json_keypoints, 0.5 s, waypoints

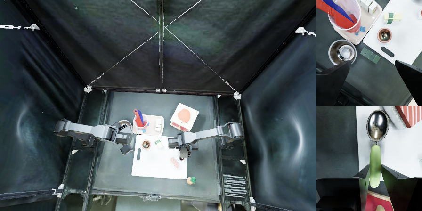R -24 -168 59, 1 0 -100, 4 100 0, 19. L -9 187 190, 15 -24 -96, -85 -53 0, 86. Camera -242 -27 1243, 40 2 -92, 2 -100 -1
{"right": {"points": [-24.9, -167.2, 178.5, -24.8, -187.3, 58.6, -23.3, -148.2, 58.5]}, "left": {"points": [-27.2, 216.4, 304.5, -53.5, 159.0, 189.6, 36.4, 215.0, 189.8]}}

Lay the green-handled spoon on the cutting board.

{"right": {"points": [-24.4, -166.7, 154.5, -24.8, -184.2, 34.5, -23.4, -150.1, 34.4]}, "left": {"points": [-27.5, 216.1, 304.7, -53.8, 158.8, 189.7, 36.1, 214.8, 189.9]}}
